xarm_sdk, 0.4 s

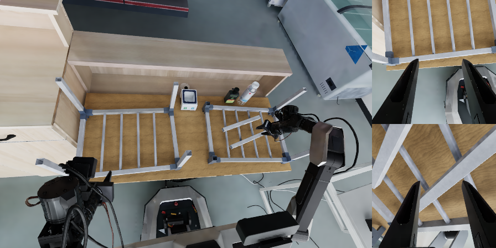R 448 -425 147, 27 22 -94, -56 -76 -34, 43. L 257 318 419, 70 -10 -71, -14 -99 1, 44. Camera 161 186 947, 39 -22 -89, -14 -97 18
right.set_servo_cartesian([448.0, -425.0, 146.8, -160.2, -4.9, -38.0])
right.set_gripper_position(342)
left.set_servo_cartesian([257.4, 317.7, 419.4, 179.2, -45.0, -7.4])
left.set_gripper_position(351)

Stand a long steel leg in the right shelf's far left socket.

right.set_servo_cartesian([436.5, -402.1, 137.0, -166.8, 4.7, -51.1])
right.set_gripper_position(354)
left.set_servo_cartesian([257.4, 317.6, 419.2, 179.2, -45.0, -7.4])
left.set_gripper_position(349)
